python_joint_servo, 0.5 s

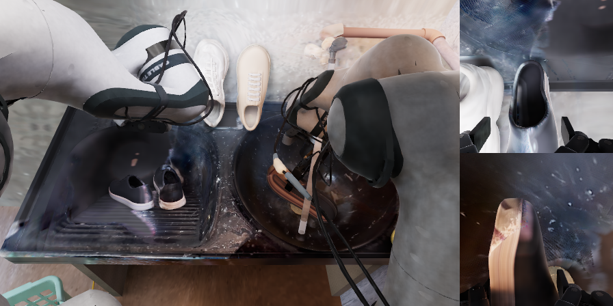R joints 12 30 -15 -120 33 128 -79, 496 -216 -105, -24 32 -91, 71 -58 -40, 69. L joints 40 14 -59 -118 -126 197 -54, 628 166 138, 67 -14 -73, 14 99 -6, 84. Camera -2 7 707, 61 -2 -79, -1 -100 2
right.servo_j([0.212, 0.521, -0.268, -2.102, 0.579, 2.235, -1.371])
right.gripper.move(0.069)
left.servo_j([0.701, 0.252, -1.027, -2.056, -2.201, 3.433, -0.945])
left.gripper.move(0.084)

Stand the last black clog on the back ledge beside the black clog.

right.servo_j([0.146, 0.345, -0.209, -2.206, 0.622, 2.134, -1.687])
right.gripper.move(0.029)
left.servo_j([0.658, -0.012, -0.902, -2.295, -2.237, 3.050, -0.760])
left.gripper.move(0.089)
